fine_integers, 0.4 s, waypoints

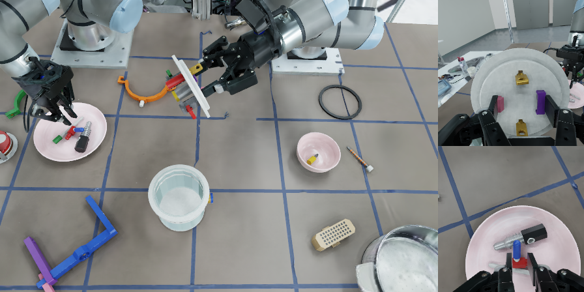R 382 -346 84, 12 25 -96, 93 -37 2, 23. L 448 5 316, 43 -85 -30, -90 -40 -15, 62. Camera 876 14 801, -50 5 -86, 1 100 5
38152,-34629,8351,-24595,-16779,-3597,2337,44798,503,31620,17574,-12850,14193,6227

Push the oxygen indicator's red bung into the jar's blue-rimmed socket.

38561,-33508,4335,-24580,-16625,-3569,2329,44793,496,31619,17574,-12852,14199,2175
